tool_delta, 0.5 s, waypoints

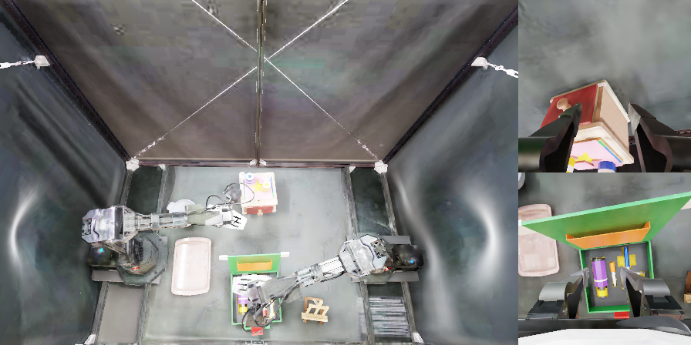R 4 1040 101, -12 97 23, 99 14 -7, 42. L -82 1106 329, 19 94 29, -93 8 37, 45. Camera 1248, 2 90 43, 100 -2 0

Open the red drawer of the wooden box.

R564523450511494569499 L451423579495491441501
